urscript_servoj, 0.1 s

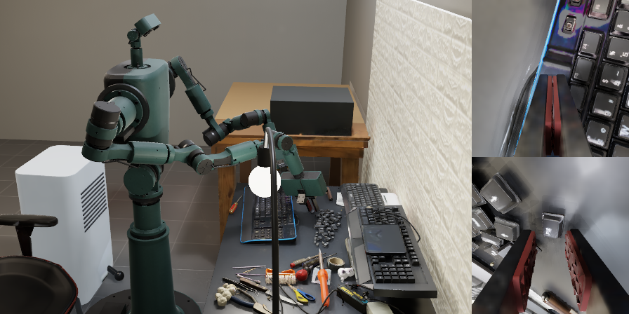R joints 161 -129 88 21 -14 -71 -26, 606 -33 21, 37 20 -91, -85 48 -24, 18. L joints -119 -89 144 -96 -21 81 15, 511 101 41, 32 -40 -86, -93 -31 -20, 0. Camera 514 -1776 839, -10 93 -34, 99 10 0
servoj([2.8112, -2.2493, 1.5416, 0.3599, -0.2448, -1.2419, -0.4532]) # right
rq_move(202) # right
servoj([-2.0707, -1.5603, 2.5095, -1.6785, -0.3645, 1.4162, 0.2576]) # left
rq_move(255) # left

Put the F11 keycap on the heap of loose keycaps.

servoj([2.8095, -2.2473, 1.5330, 0.3601, -0.2355, -1.2431, -0.4557]) # right
rq_move(205) # right
servoj([-2.0706, -1.5613, 2.5110, -1.6753, -0.3641, 1.4210, 0.2543]) # left
